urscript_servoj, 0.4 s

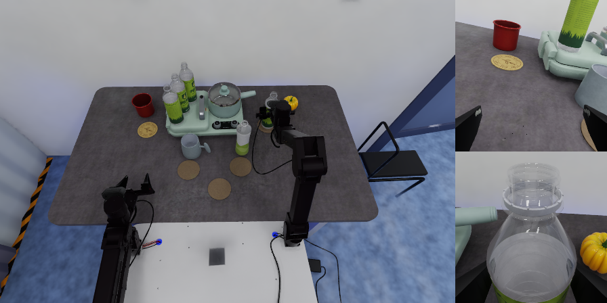R joints 1 111 68 26 0 -1, 568 -292 142, 94 2 -34, 2 -100 1, 63. L joints 0 1 2 -11 5 -13, 235 287 128, 98 -8 -18, -4 -98 22, 88. Camera -198 -42 977, 53 -3 -85, -5 -100 0
servoj([0.0260, 1.9456, 1.1929, 0.4464, 0.0043, -0.0145]) # right
rq_move(71) # right
servoj([0.0080, 0.0219, 0.0263, -0.1836, 0.0827, -0.2206]) # left
rq_move(0) # left

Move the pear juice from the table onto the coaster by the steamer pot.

servoj([0.0261, 1.9507, 1.1891, 0.4663, 0.0043, -0.0140]) # right
rq_move(0) # right
